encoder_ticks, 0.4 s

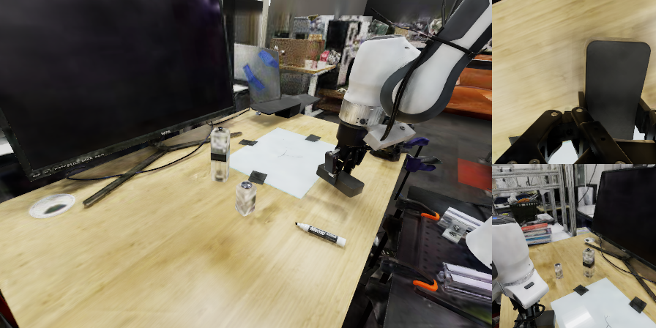R joints 0 -1 0 -162 0 162 23, 367 -2 52, 0 0 -100, 42 91 0, 47. Camera 281 606 416, 46 -72 -52, -82 -57 5
2044,2032,2052,199,2050,3890,2313,47

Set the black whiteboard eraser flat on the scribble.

2016,2106,2027,345,2059,3816,2243,7
